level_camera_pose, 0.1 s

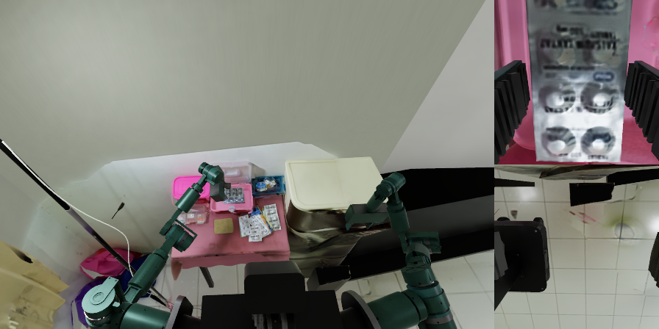R 471 1078 520, 0 100 2, 100 0 5, 80. L -137 1126 738, 20 95 22, 6 22 -97, 55. Camera 1221, -1 77 63, 100 2 0
R618770380500600502600500505080 L466781435520595522506522403055

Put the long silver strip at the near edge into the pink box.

L467788437520595523506522403051
